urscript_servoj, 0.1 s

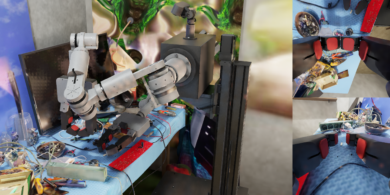R joints -49 89 149 62 -99 -30 -26, 344 256 32, 24 94 -26, 97 -24 0, 42. L joints -153 -61 138 -111 -75 123 19, 389 389 149, 0 0 -100, -100 1 0, 0. Camera -420 1593 866, 35 -87 -34, -93 -37 0
servoj([-0.8597, 1.5604, 2.5988, 1.0799, -1.7329, -0.5224, -0.4488]) # right
rq_move(154) # right
servoj([-2.6649, -1.0562, 2.4071, -1.9388, -1.3037, 2.1409, 0.3333]) # left
rq_move(255) # left

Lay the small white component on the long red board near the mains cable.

servoj([-0.8255, 1.5756, 2.5266, 1.0577, -1.6993, -0.5695, -0.4112]) # right
rq_move(129) # right
